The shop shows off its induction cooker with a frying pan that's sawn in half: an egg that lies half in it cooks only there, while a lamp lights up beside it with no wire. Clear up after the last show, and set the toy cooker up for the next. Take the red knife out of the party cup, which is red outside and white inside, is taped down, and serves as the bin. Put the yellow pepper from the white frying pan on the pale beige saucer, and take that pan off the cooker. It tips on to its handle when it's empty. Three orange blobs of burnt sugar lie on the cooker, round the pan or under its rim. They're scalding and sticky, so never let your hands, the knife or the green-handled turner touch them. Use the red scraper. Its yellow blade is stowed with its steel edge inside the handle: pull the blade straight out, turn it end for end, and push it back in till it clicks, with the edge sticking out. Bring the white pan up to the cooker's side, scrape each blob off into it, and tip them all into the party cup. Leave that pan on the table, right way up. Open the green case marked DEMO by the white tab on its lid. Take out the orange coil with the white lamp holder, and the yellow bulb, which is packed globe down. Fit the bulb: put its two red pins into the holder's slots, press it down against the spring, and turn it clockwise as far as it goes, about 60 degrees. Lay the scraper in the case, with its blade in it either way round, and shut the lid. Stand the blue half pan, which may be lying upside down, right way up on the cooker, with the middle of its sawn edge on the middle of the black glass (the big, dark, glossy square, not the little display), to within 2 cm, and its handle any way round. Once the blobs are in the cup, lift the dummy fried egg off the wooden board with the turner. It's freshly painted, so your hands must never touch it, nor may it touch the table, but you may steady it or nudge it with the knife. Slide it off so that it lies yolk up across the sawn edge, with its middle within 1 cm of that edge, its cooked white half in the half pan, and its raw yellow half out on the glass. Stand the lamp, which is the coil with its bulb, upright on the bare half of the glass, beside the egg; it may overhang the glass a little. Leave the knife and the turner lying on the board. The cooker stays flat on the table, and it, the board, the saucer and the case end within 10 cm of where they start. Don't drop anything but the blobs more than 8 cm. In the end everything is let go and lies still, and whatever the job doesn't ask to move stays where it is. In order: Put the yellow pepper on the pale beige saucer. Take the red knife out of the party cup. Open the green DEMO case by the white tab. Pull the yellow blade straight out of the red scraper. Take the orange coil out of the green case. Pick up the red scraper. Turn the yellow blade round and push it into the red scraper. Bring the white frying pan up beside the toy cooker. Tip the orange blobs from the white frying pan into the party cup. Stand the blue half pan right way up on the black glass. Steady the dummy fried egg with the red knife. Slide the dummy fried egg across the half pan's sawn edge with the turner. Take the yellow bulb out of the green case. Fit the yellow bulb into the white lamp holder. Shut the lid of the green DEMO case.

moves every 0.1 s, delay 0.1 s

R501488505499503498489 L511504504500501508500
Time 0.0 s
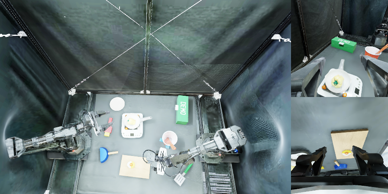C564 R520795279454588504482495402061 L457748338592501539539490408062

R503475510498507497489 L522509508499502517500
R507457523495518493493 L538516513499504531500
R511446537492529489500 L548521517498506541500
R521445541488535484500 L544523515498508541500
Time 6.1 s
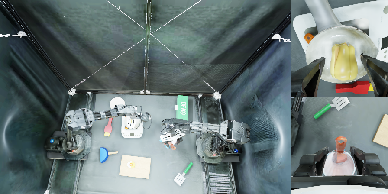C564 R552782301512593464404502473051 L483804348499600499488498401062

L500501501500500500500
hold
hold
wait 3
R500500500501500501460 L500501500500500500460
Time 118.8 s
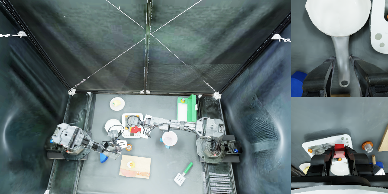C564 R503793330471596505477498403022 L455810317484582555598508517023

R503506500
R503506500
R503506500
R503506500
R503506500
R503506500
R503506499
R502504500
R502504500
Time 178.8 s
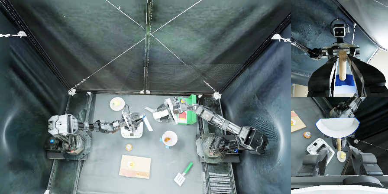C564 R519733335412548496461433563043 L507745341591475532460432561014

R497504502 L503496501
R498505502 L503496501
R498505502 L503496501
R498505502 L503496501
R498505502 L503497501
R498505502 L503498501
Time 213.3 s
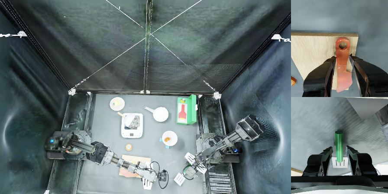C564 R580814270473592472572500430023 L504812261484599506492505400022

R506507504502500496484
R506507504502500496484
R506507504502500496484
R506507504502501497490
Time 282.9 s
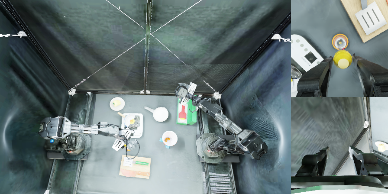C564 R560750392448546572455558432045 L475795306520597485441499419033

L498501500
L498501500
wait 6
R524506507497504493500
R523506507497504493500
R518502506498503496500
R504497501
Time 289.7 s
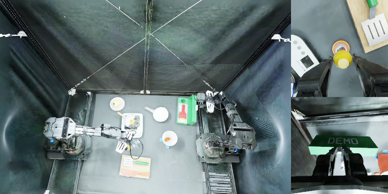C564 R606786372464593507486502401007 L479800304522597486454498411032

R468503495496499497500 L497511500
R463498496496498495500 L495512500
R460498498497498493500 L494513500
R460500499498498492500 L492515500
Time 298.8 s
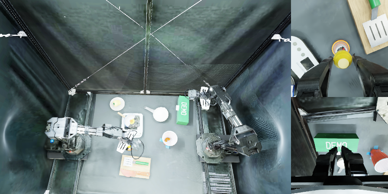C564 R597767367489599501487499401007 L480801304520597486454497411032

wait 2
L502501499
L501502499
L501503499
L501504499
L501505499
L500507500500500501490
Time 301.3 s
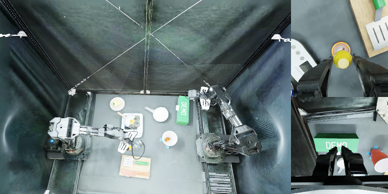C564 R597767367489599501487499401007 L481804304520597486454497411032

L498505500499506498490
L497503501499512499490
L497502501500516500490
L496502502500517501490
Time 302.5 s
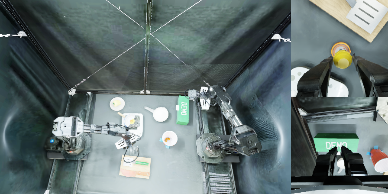C564 R597767367489599501487499401007 L480805304511596475411499454032

L498501503499518502490
L498501502500519501490
L498501503500519501490
L499501503500519501490
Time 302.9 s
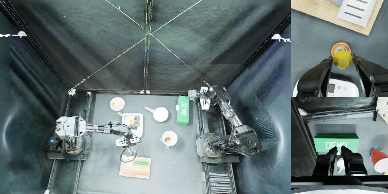C564 R597767367489599501487499401007 L480805304504596473403498478032

L498501503500519501490
L498501503500519501490
L498501503500519502490
L498501503500519502490
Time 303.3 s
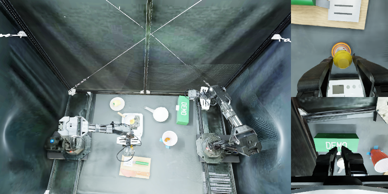C564 R597767367489599501487499401007 L480805304498596473400499503032

L498501503500520501490
L498501503501520501490
L498501502501520501490
L498501502501520502490
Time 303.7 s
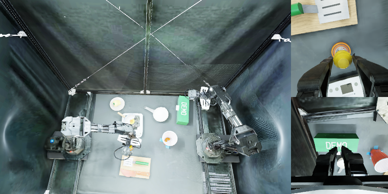C564 R597767367489599501487499401007 L480805305491596474404498527032

L498501502500520501490
L498501502500520501490
L498501502501519501490
L498501501501519502490
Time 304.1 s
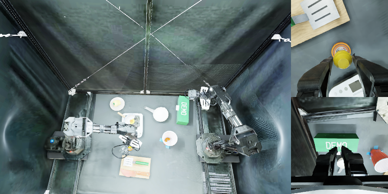C564 R597767367489599501487499401007 L480805305485596477413499550032

L498501502501512502490
L498501502501505501490
L498501502
L498501502
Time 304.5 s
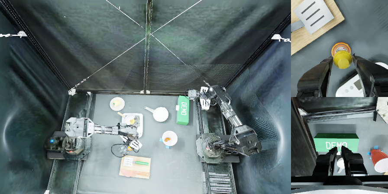C564 R597767367489599501487499401007 L480805305482596479420498560032

L498501502
L498501502
L498501502
L498500501
L498500501
L498500501
L498501502
L498501502
L498500502
L498497502
L498493502
L498486502
L499479502
L500473501
L501469501
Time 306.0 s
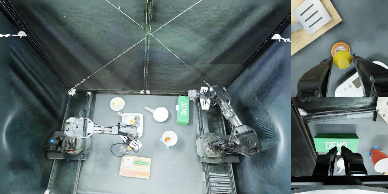C564 R597767367489599501487499401007 L479803306480596480421496561032

L502474501
L502483501
L502489500
L503490500
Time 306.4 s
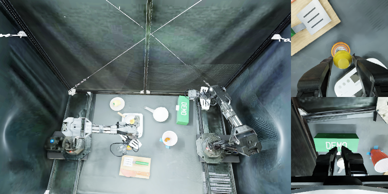C564 R597767367489599501487499401007 L479798306480596480421496562032

L503490500
L502490500
L502491500
L502491500
L502491500
L502491500
L502491500
L501492500
L501495500
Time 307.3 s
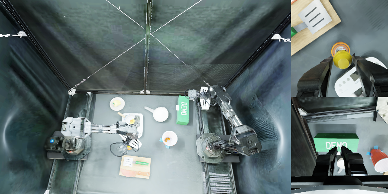C564 R597767367489599501487499401007 L480797306481596480421497561032

L500498500
hold
hold
L501484501500498500490
L501470502500496499490
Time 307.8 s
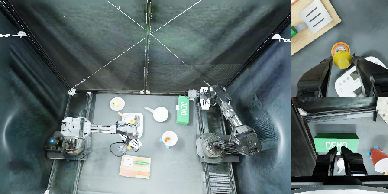C564 R597767367489599501487499401007 L480795306481596480421497561032

L507464512501484498490
L511466523502473498490
L515477534502462499490
L517485540501457499490
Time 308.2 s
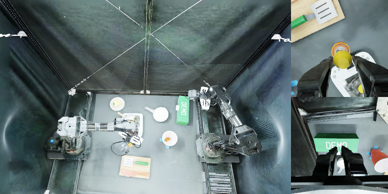C564 R597767367489599501487499401007 L483784311488597479407496536032

L517489542501455498490
L517491544500455498490
L515491544499455498490
L514491545498454498490
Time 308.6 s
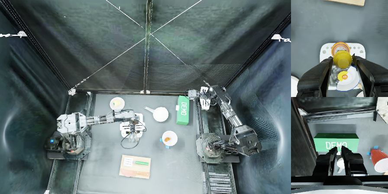C564 R597767367489599501487499401007 L487781323500597477401497488032

L512496544497457498490
L510501542497460497490
L507514530498473498490
L505524519498484499490
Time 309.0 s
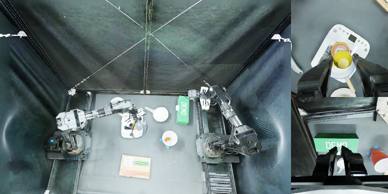C564 R597767367489599501487499401007 L491778336514597478419498441032

L501523508498493501490
L499516502498497501490
L498510502
L497509502
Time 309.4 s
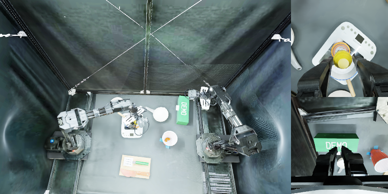C564 R597767367489599501487499401007 L492782339517596479425499434032

L497508502
L497508502
L497508502
L497508503
L497508503
L497508503
L498508502
L498508502
L498505502
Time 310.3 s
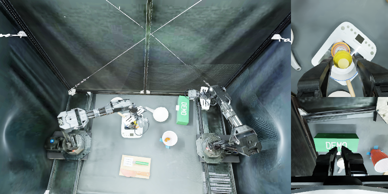C564 R597767367489599501487499401007 L492783339517596479425499434032

L498505501
L498505501
L498505501
L499504501
L499504501
L499503502
L499503502
L499503501
L499503501
L499503501
L499503501
L499503501
L498503501
L499502500
hold
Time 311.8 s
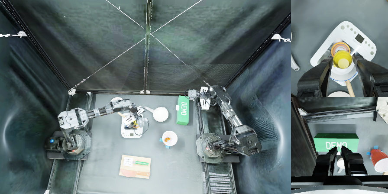C564 R597767367489599501487499401007 L491784339517596478425498433032

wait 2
L500510501
L500517501
L500517501
L500516501500500501490
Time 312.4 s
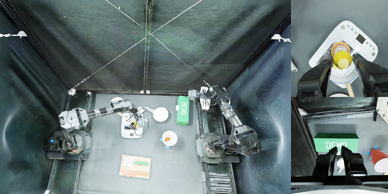C564 R597767367489599501487499401007 L491788339516596478426498433032

L500514501
L500513501
L500511501
L500506501
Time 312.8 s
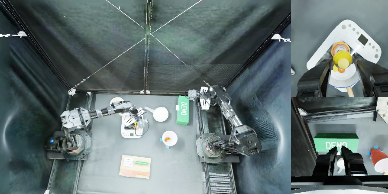C564 R597767367489599501487499401007 L492792340516596478426497433032

L499506500
L499507500
L500509501
L500508501
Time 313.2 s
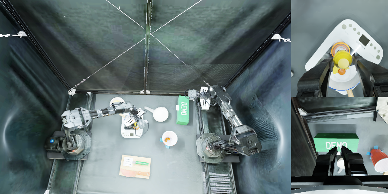C564 R597767367489599501487499401007 L491795340516596478426497433032

L500505501
L499503500
L499503500
L499503500
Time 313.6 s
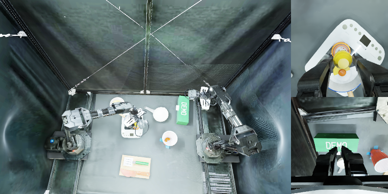C564 R597767367489599501487499401007 L492796340516596478426497433032

L499502500
L499502500
L499502500
L499502500
L499502500
L499502500
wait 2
R500500500500500500540 L499501500500500500519
R500500500500500500540 L499501499500500500519
R500499500500500499530 L499500499500500500516
R500500500500500500511 L501498500
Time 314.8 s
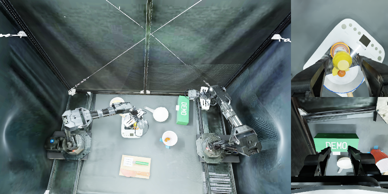C564 R598767367489599501487499401043 L491797339516596478426497433049

L501487500
L501476500
L503464501
L506454502502499497500
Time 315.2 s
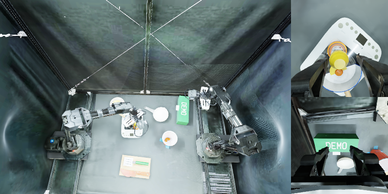C564 R598767367489599501487499401049 L490795339513596477426494434049

L497447510503499497500
L487442518505498497500
L469450532507497499500
L455460543508495500500
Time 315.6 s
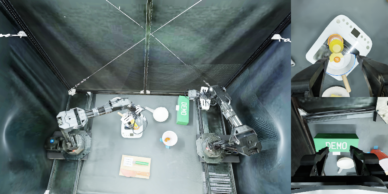C564 R598767367489599501487499401049 L486781342512597479426495433049

L445468544509494502500
L437475541508494504500
L434478534508495505500
L432480530508494506500
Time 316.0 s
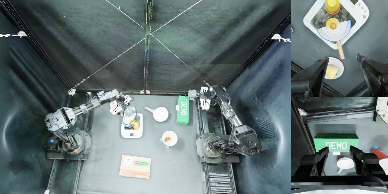C564 R598767367489599501487499401049 L467772357510599489430499428049

L431482524507494506500
L431483519506494507500
L441486513505495506500
L454489508504496505500
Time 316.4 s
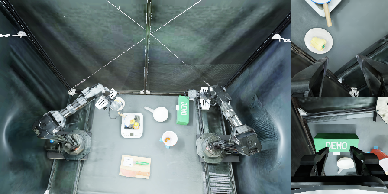C564 R598767367489599501487499401049 L444767365502600497435499424049

L475493504503498503500
L489496501
L497498500
L499498500
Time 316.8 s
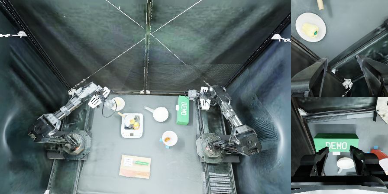C564 R598767367489599501487499401049 L435765366499600499438499422049

hold
hold
hold
hold
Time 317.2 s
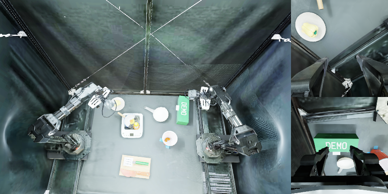C564 R598767367489599501487499401049 L434765366499600499438499422049

hold
hold
hold
hold
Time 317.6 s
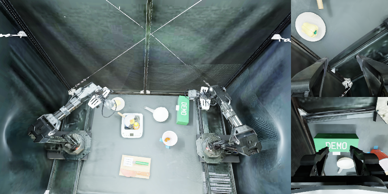C564 R598767367489599501487499401049 L434764366499600499438499422049

hold
hold
hold
hold
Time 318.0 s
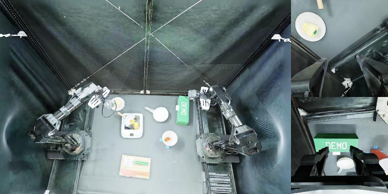C564 R598767367489599501487499401049 L434764366498600499438499422049

done
